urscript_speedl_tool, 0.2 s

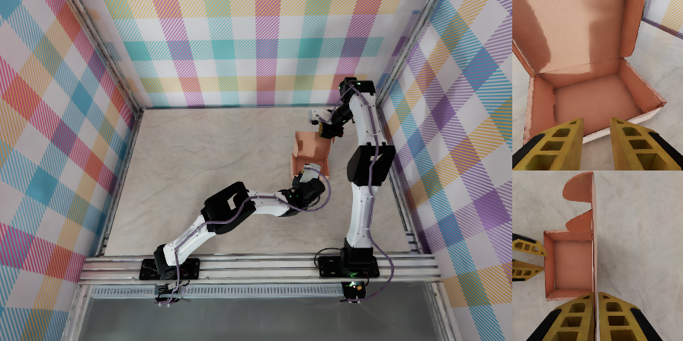R 239 797 620, -40 92 3, 4 -2 100, 1. L 199 913 508, 32 41 85, 93 1 -36, 24. Camera 963, -1 86 50, 100 1 0

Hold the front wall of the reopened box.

speedl(in_tool([-0.002, -0.006, -0.001, 0.00, 0.00, 0.00]), a=5) # right
rq_move(255) # right
speedl(in_tool([0.000, 0.000, 0.000, 0.00, 0.00, 0.00]), a=5) # left
rq_move(187) # left
